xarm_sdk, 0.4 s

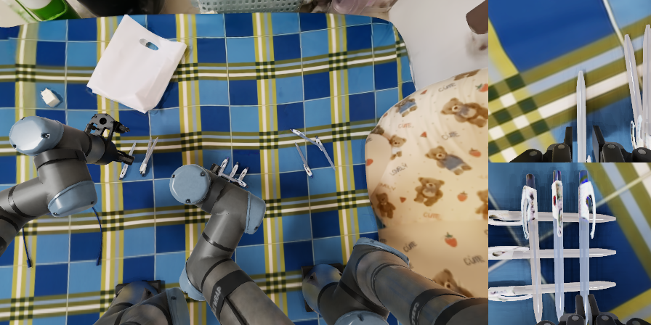R 373 50 29, -1 1 -100, -85 52 1, 7. L 481 330 32, -2 0 -100, -40 -92 1, 22. Camera 370 -43 718, 10 -4 -99, -7 -100 3
right.set_servo_cartesian([372.6, 50.1, 29.3, 179.5, 0.2, -121.3])
right.set_gripper_position(71)
left.set_servo_cartesian([481.4, 330.4, 31.8, 179.7, 0.9, -23.5])
left.set_gripper_position(215)

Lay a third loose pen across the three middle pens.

right.set_servo_cartesian([371.8, 48.8, 29.0, 179.5, 0.1, -121.7])
right.set_gripper_position(217)
left.set_servo_cartesian([482.2, 330.5, 31.0, 179.5, 1.3, -23.5])
left.set_gripper_position(0)
